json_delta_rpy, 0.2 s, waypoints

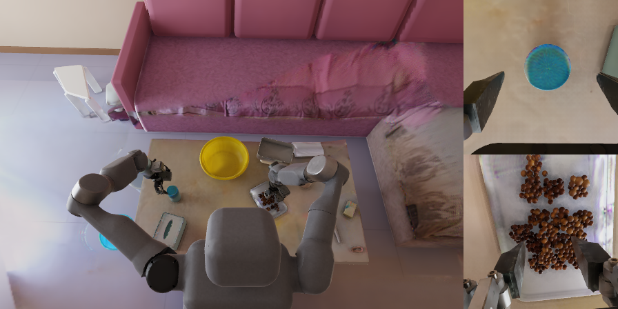R 466 -204 55, 0 0 -100, -51 86 0, 48. L 466 358 172, 0 -32 -95, -100 3 0, 87. Camera -83 28 1523, 49 0 -87, 2 -100 1

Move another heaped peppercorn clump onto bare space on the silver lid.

{"right": {"position": {"x": 30.4, "y": 9.2, "z": -11.1}, "rotation": {"roll": 0.2, "pitch": 0.0, "yaw": 0.1}, "grip": 0.35}, "left": {"position": {"x": 0.6, "y": -0.4, "z": 0.1}, "rotation": {"roll": 0.0, "pitch": -0.1, "yaw": 0.1}, "grip": 1.00}}
